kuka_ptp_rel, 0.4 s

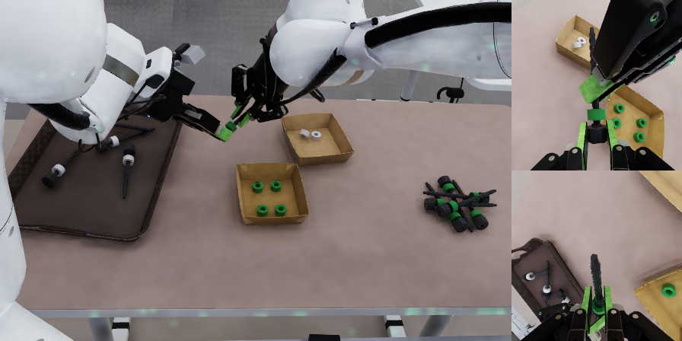R joints 51 25 -8 -95 21 143 70, 545 127 117, 17 40 -90, -60 -69 -42, 18. L joints -33 4 25 -132 -72 124 92, 515 168 97, 7 -80 -60, -78 -42 47, 26. Camera -256 197 709, 73 -10 -67, -7 -99 8

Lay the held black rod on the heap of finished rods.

R: PTP_REL {A1 -0.08, A2 0.03, A3 0.00, A4 0.07, A5 -0.29, A6 -0.10, A7 -0.17}
R: GRIP(0.0)
L: GRIP(0.1)
